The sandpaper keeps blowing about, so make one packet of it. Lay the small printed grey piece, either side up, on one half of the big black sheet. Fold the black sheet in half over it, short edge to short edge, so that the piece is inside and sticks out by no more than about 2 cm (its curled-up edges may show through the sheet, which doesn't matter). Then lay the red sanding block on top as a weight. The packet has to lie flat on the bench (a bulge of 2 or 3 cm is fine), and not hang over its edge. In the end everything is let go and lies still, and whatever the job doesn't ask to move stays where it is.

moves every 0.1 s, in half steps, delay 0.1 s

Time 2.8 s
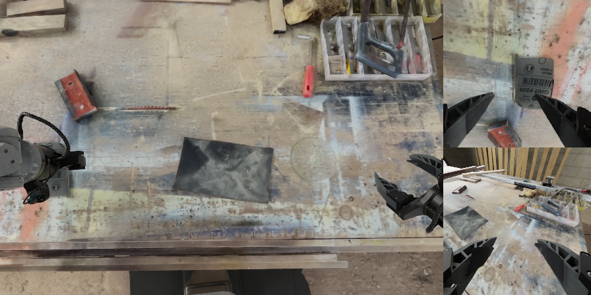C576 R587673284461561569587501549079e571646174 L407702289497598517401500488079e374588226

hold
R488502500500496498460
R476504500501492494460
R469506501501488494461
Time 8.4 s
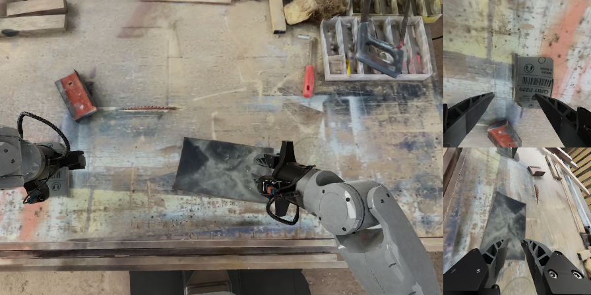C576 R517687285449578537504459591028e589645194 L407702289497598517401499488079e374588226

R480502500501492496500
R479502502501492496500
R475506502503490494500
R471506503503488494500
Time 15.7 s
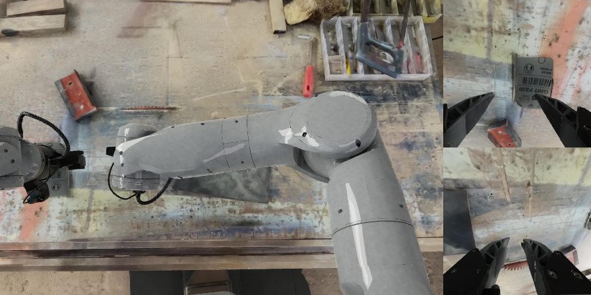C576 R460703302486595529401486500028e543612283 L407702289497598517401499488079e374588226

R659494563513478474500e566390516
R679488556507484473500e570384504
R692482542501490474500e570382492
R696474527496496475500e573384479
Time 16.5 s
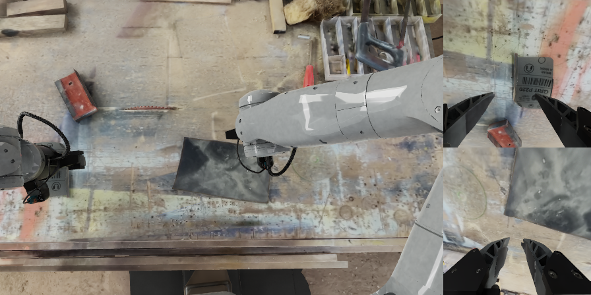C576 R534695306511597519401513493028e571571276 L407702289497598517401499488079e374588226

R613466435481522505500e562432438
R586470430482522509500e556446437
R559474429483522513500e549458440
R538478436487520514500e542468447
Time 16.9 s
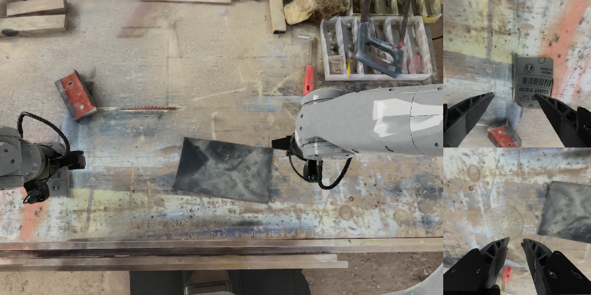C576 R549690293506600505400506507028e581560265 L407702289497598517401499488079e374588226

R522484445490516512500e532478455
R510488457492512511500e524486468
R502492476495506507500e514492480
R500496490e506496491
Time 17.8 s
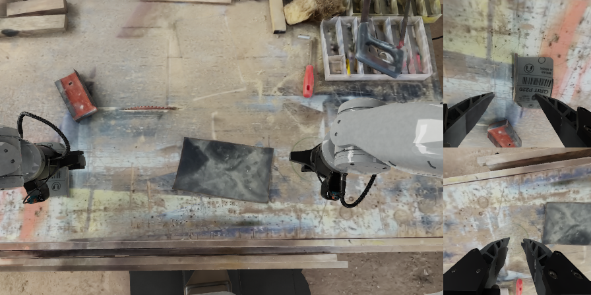C576 R552688285500600500401500513028e586557259 L407702289497598517401499488079e374588226

hold
hold
hold
L500510498500502500460
L500520498500502500460
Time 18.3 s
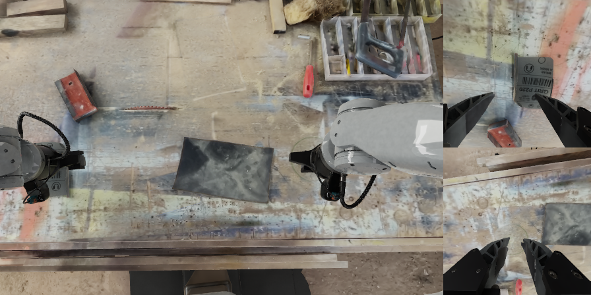C576 R551688285500600500401500513028e586557259 L407702289498598518401500488066e375588226

L496524497500500500463
L496522497500500500482
L496520497500500500492
L496518497
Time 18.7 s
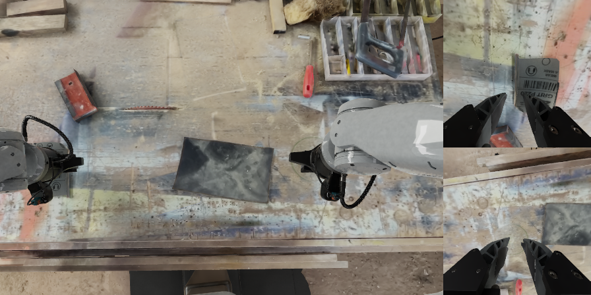C576 R551688285500600500401500513028e586557259 L407706289498598518401500489029e375588229

L496514499e507492519
L496510499e509490520
L494508499
L494506499498500502472
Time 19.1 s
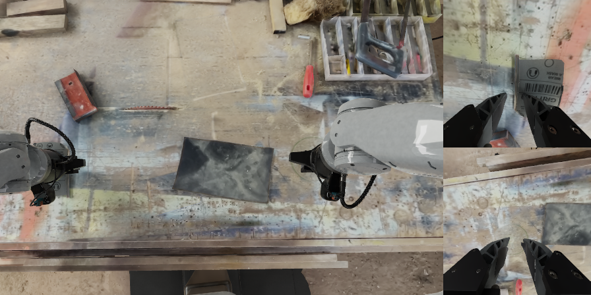C576 R551688285500600500401500513028e586557259 L408708289498598518401500489029e376587231

L496506499498500502472
L501504496498500500484
L497504495500500500492
L497504495500500500492
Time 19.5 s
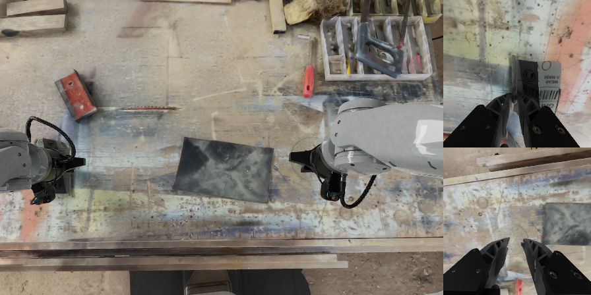C576 R551688285500600500401500513028e586557259 L407709290498598518401500489009e376587232

L497504495498498500492
L495492495
L493480495
L494472497
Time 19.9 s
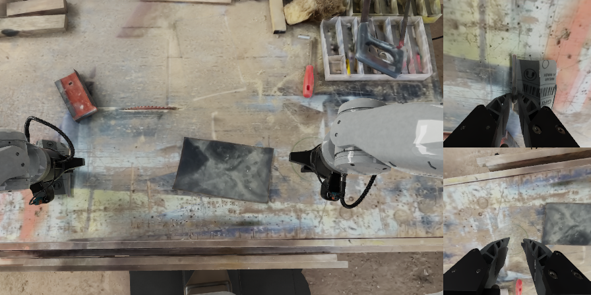C576 R551688285500600500401500513028e586557259 L407706289498599517401500489009e376587230

L496474499
L498486500
L498496500
hold
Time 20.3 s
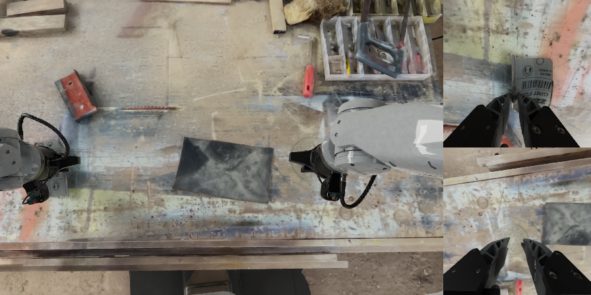C576 R551688285500600500401500513028e586557259 L406704289498598517401500489009e375586228

hold
hold
hold
hold
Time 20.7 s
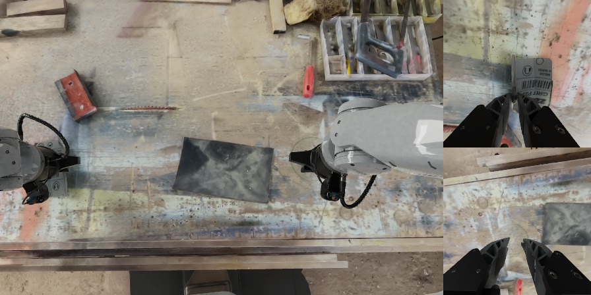C576 R551688285500600500401500513028e586557259 L406704289498599517401500489009e375586228

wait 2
L507494507502502500492e503496507
L532480528504504501492e511488528
L566464552508508501492e526476558
L603450569510514502492e542466581
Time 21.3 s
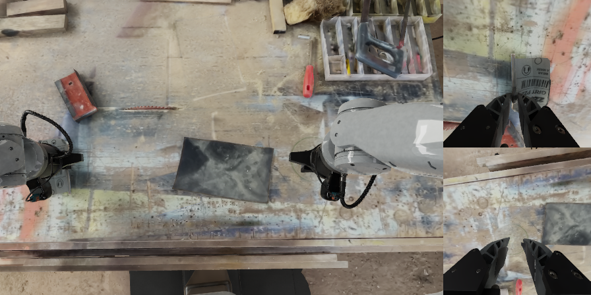C576 R551688285500600500401500513028e586557259 L415699295498598520400500491009e380582236

L637444563508516501492e558462596
L664444550504518499492e575462603
L681452522502522498492e590464601
L680460496500522500492e598468591
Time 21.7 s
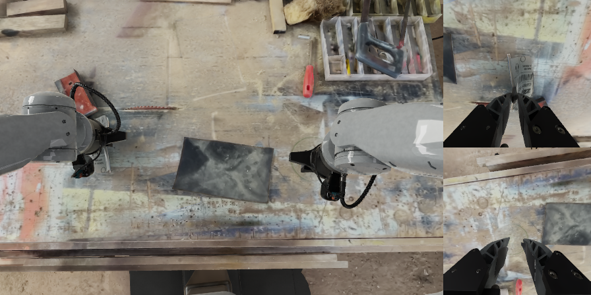C576 R551688285500600500401500513028e586557259 L442690303500597522400500501009e391576251

L668470467494520499492e598476578
L644480455494518499492e589484561
L608488454496514501492e571490543
L565494465496510501492e546496527
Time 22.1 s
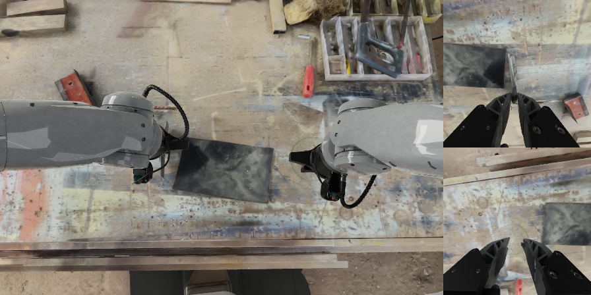C576 R551688285500600500401500513028e586557259 L472685294502598518401500512009e408572264

L529496487e521498510
L509498497
hold
hold
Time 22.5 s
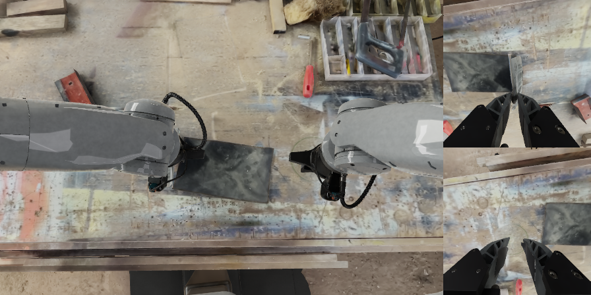C576 R551688285500600500401500513028e586557259 L473685293502599517401500514009e411571266

hold
hold
hold
hold
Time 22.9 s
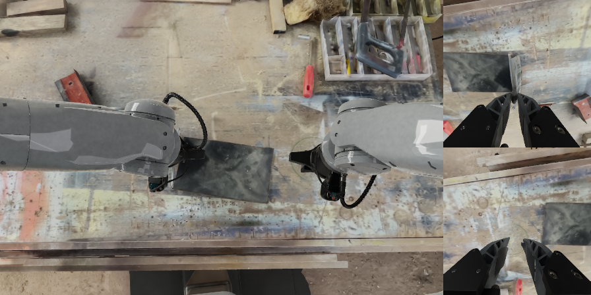C576 R551688285500600500401500513028e586557259 L474685293502598517401500514009e411571266

hold
hold
hold
hold
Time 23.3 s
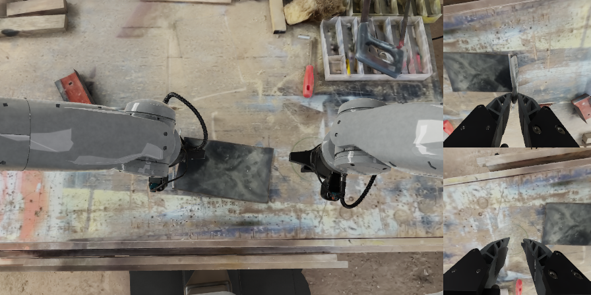C576 R551688285500600500401500513028e586557259 L474685293502598517401500514009e411571266

hold
hold
hold
hold
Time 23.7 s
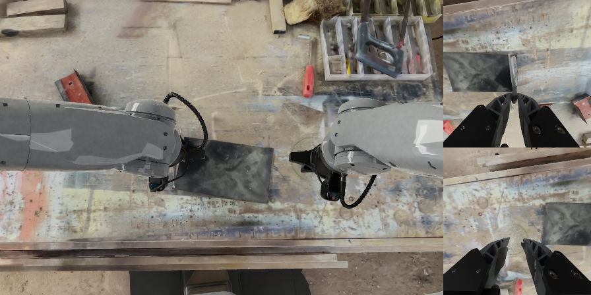C576 R551688285500600500401500513028e586557259 L474685293502598517401500514009e411571266

hold
hold
hold
hold
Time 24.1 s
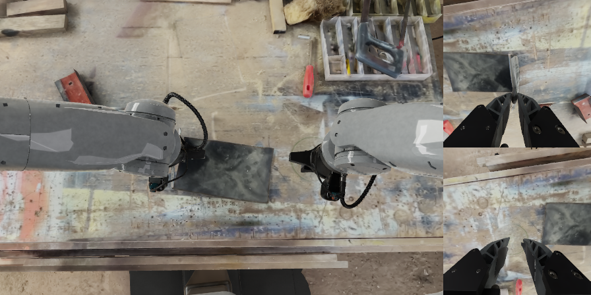C576 R551688285500600500401500513028e586557259 L474685293502598517401500514009e411571266

hold
hold
hold
hold
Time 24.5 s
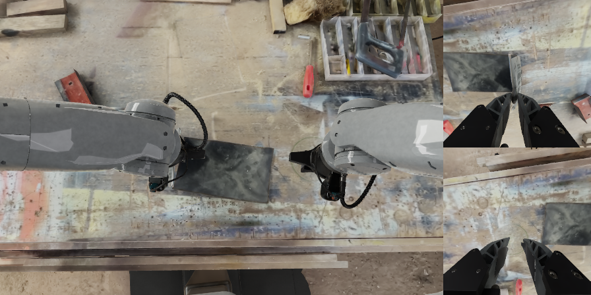C576 R551688285500600500401500513028e586557259 L474685293502598517401500514009e411571266

hold
hold
hold
hold
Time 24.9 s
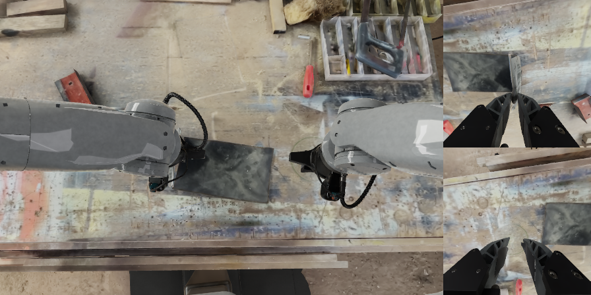C576 R551688285500600500401500513028e586557259 L474685293502598517401500514009e411571266

hold
hold
hold
hold
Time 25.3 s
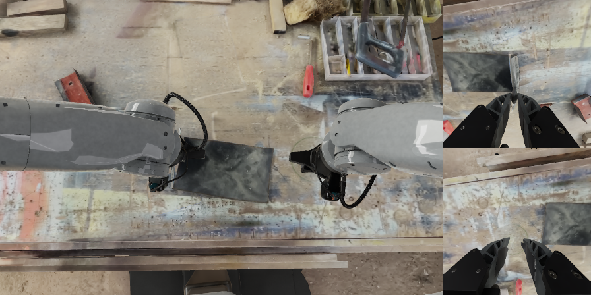C576 R551688285500600500401500513028e586557259 L474685293502598517401500514009e412571267

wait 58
L512500500
L525498498
L529496497
L529496499
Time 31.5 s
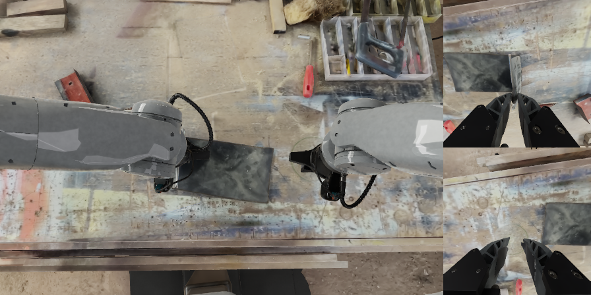C576 R551688285500600500401500513028e586557259 L478684292502598517401500514009e414572268

L529498499
L529498499500498500492
L518498499e523490506
L516508501e525494507
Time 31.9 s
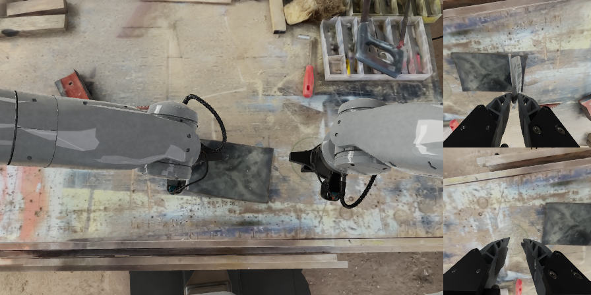C576 R551688285500600500401500513028e586557259 L483684292502599517401500513009e419572270

L514518502
L517524497
L517524497
L518524499
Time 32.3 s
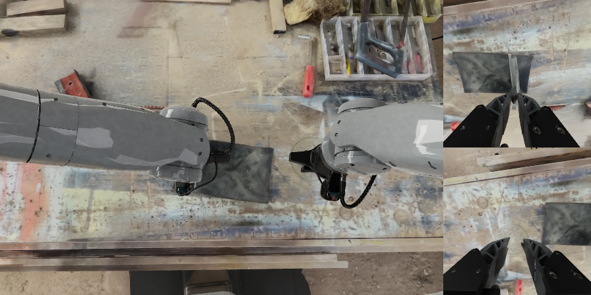C576 R551688285500600500401500513028e586557259 L486688291502599517401500513009e424573272

L518524499e537502511
L512514500e531492506
L506514503
L510520502
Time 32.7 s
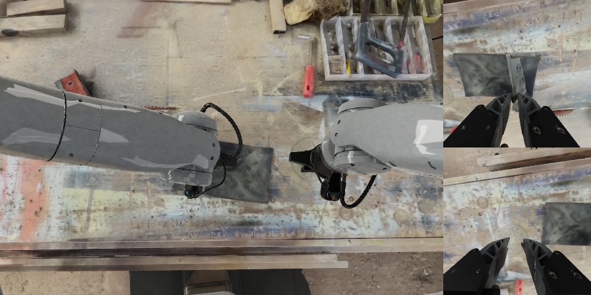C576 R551688285500600500401500513028e586557259 L490691291502598517401500513009e429574274

L515526497
L516526499e537504507
L516526501e542500505
L512524502
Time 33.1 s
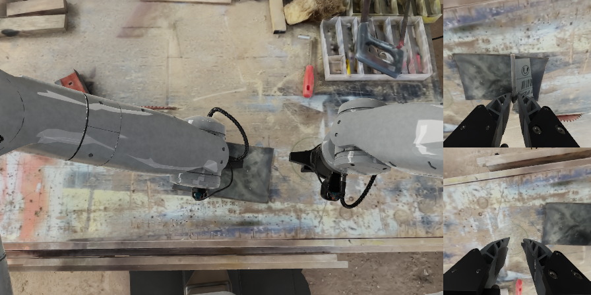C576 R551688285500600500401500513028e586557259 L493696290503599517401500514009e434576275

L506516503
L506520499
L506524501e532502502
L506528499e538500503
